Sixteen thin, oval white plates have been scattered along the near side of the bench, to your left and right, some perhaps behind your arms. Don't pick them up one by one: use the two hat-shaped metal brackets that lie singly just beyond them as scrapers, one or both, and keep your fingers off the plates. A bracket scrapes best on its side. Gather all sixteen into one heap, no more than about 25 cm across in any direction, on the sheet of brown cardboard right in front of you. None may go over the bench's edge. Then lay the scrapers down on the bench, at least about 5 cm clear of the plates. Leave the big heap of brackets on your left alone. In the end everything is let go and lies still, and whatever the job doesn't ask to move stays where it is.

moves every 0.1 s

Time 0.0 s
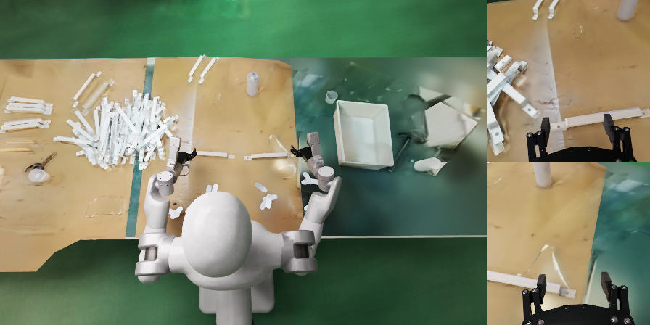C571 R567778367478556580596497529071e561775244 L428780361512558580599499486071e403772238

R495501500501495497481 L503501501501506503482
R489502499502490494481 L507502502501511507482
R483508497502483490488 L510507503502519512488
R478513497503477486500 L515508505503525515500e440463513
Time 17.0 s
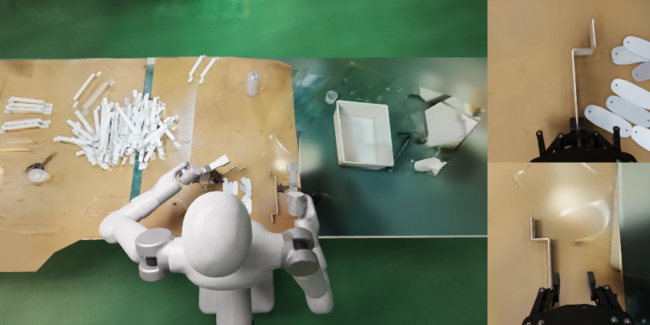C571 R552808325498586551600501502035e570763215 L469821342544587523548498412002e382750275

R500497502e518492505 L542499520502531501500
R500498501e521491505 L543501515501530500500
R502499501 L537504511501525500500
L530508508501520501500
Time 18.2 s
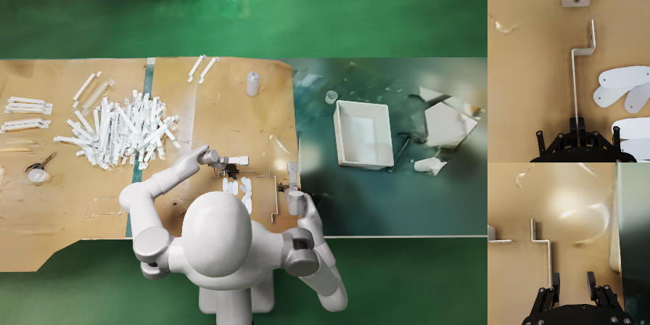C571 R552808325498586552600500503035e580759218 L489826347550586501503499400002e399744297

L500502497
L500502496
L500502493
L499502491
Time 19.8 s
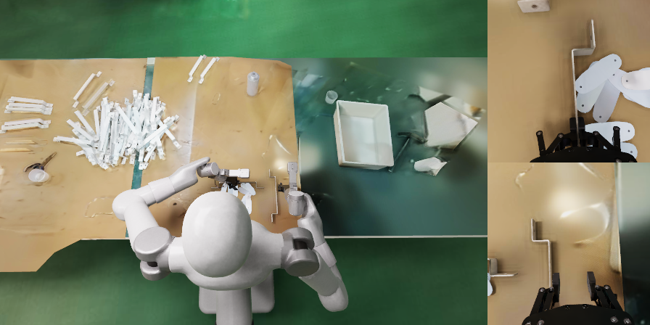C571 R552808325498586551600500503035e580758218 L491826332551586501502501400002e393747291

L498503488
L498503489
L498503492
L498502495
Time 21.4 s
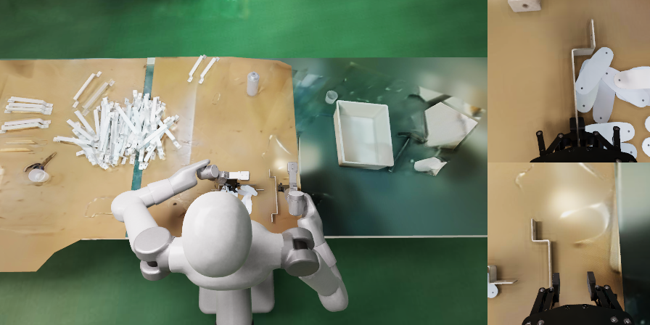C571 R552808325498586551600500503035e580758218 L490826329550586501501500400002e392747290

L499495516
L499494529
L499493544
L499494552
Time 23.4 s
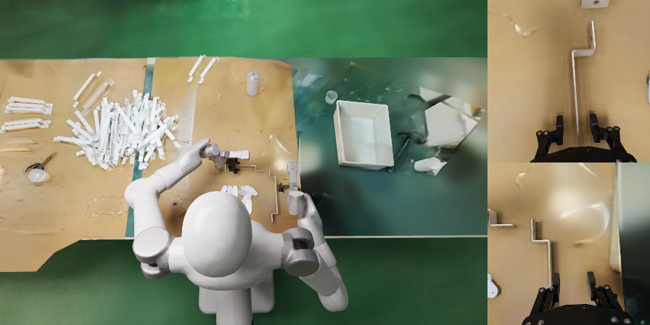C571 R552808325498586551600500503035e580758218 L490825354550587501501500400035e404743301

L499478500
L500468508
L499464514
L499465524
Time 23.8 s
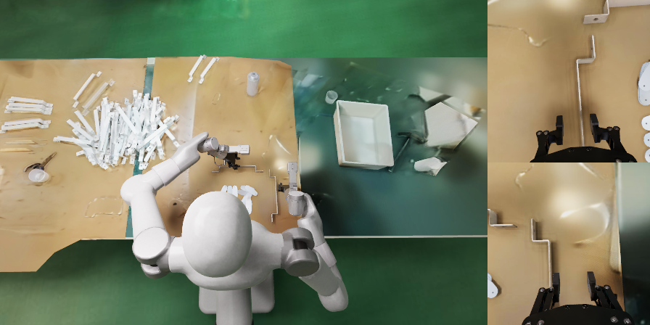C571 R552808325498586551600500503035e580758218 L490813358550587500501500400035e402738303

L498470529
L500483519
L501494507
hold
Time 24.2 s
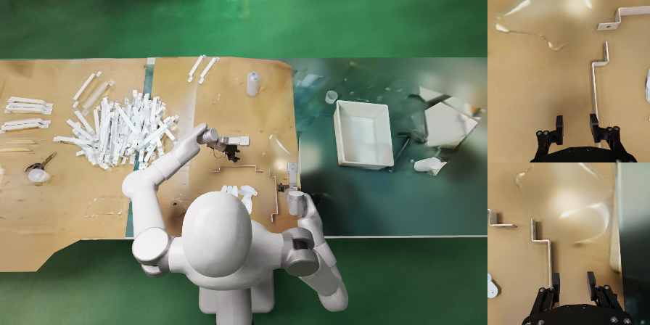C571 R552808325498586551600500503035e580758218 L490807364550587501501501400035e404734306

hold
hold
hold
hold
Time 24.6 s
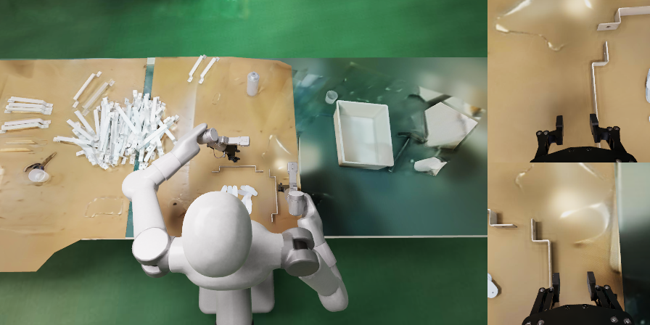C571 R552808325498586551600500503035e580758218 L490807364550587501501500400035e404734306

hold
hold
hold
hold
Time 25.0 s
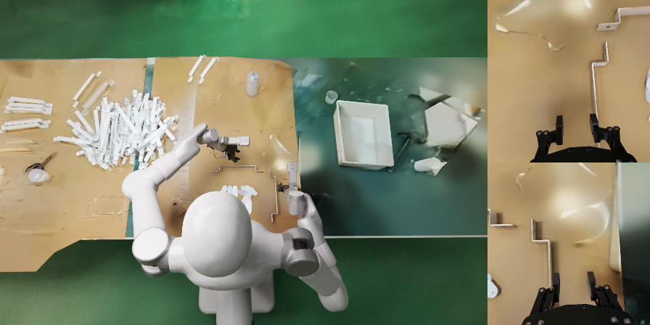C571 R552808325498586551600500503035e580758218 L490807364550587501501500400035e404734306

hold
hold
hold
hold
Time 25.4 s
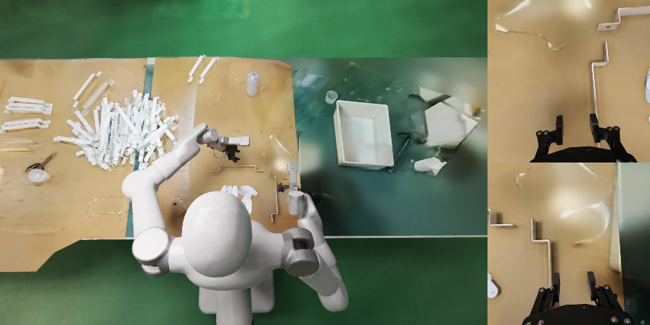C571 R552808325498586551600500503035e580758218 L490807364550587501502500400035e404734306

done
